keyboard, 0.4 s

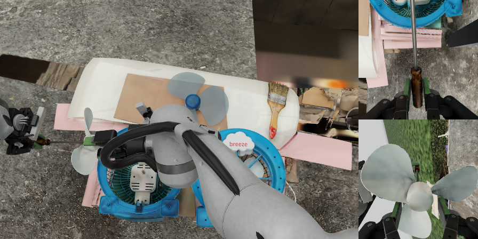R -225 925 322, -94 33 11, 32 94 -12, 59. L -397 977 356, 30 95 -3, -12 0 -99, 19. Camera 1261, 0 92 40, 100 0 0

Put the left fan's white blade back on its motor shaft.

L> x19
